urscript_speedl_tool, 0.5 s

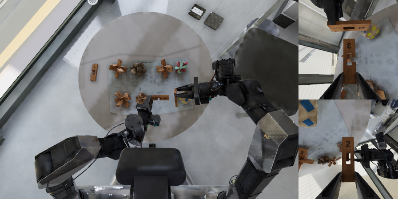R 101 563 113, -93 36 -3, -17 -50 -85, 24. L -7 616 93, 29 46 84, 18 84 -52, 24. Camera 1161, -2 99 15, 100 2 0

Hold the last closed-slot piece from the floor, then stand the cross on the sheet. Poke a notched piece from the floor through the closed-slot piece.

speedl(in_tool([-0.001, 0.000, 0.000, 0.00, 0.00, 0.00]), a=5) # right
rq_move(255) # right
speedl(in_tool([0.012, 0.001, 0.003, 0.00, 0.00, 0.00]), a=5) # left
rq_move(255) # left
